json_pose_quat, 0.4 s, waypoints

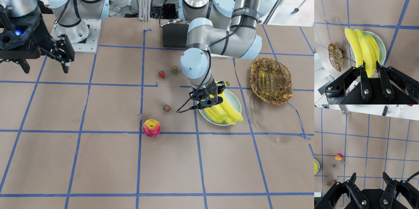R 537 -235 377, 5 -5 -100, 10 -99 5, 88. L 431 284 98, -15 45 -88, 13 -87 -47, 34. Camera 869 13 802, -49 6 -87, 1 100 6
{"right": {"position": [0.537, -0.235, 0.377], "rotation": [0.025, 0.998, 0.049, 0.026], "gripper": 0.088}, "left": {"position": [0.431, 0.284, 0.098], "rotation": [0.239, -0.966, -0.080, 0.060], "gripper": 0.034}}

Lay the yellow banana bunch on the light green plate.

{"left": {"position": [0.430, 0.284, 0.097], "rotation": [0.239, -0.966, -0.080, 0.061], "gripper": 0.075}}
